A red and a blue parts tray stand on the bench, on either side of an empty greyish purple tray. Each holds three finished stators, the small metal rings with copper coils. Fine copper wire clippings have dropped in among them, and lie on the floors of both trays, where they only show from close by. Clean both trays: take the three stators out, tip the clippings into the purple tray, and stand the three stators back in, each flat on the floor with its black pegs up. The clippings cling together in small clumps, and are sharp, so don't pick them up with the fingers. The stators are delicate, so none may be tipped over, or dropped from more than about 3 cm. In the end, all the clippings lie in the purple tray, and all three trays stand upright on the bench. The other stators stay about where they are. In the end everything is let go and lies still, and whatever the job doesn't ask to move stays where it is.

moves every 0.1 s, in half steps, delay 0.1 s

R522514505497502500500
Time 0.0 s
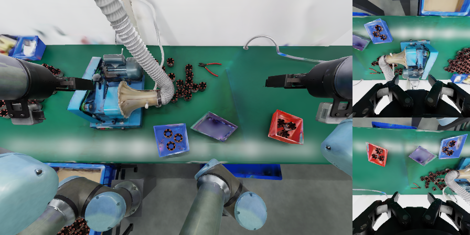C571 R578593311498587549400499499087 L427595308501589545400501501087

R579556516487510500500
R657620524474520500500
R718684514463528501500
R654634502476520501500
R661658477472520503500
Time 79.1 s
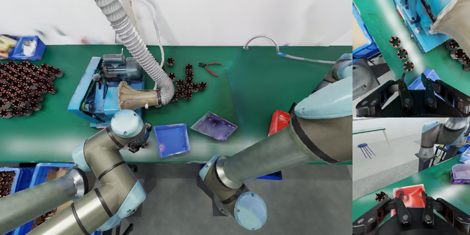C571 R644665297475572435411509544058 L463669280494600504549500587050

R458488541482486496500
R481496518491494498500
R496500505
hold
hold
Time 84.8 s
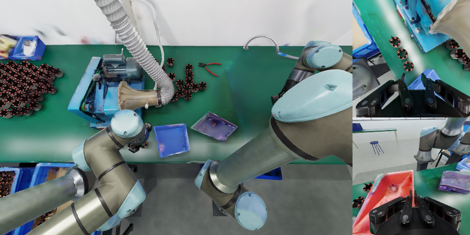C571 R623664309481572433404501528006 L463669280494600504549500587050

hold
hold
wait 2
R480492502503500502494
R425476507516496512494
R348456515530490526494
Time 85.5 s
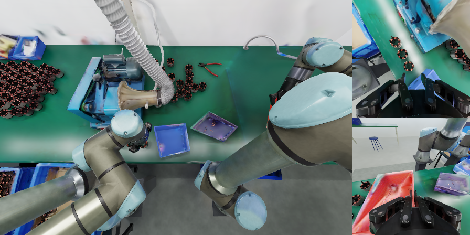C571 R619662310480574436404497526006 L463669280494600504549500587050

R278438516546482539494
R236426508554476548494
R219422492562472551494
R227424475563470552494
R256434463558472546494
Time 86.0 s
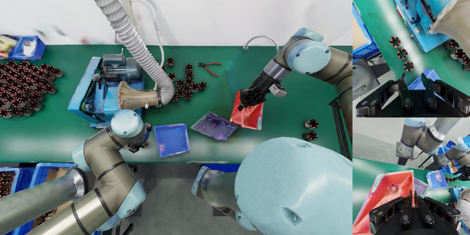C571 R567647310461584462409459502006 L463669280494600504549500587050

R308446463547476537494
R377466472530484524494
R447484486514492511494
R487498497
hold
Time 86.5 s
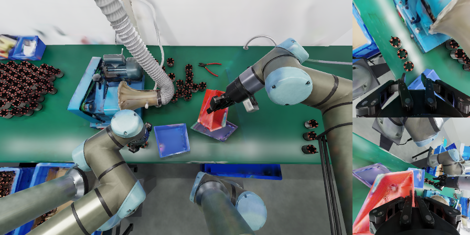C571 R534638304447582479421443477006 L463669280494600504549500587050

hold
hold
hold
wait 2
R500498500509500515494
R499498502519500528494
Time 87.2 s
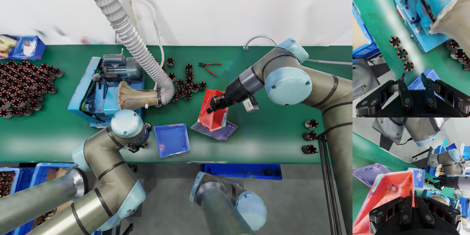C571 R534638304446581479422442476006 L463669280494600504549500587050

R499498502529500538494
R498498503530500536494
R509498495527500534494
R520498488522500530494
R522500485517500524494
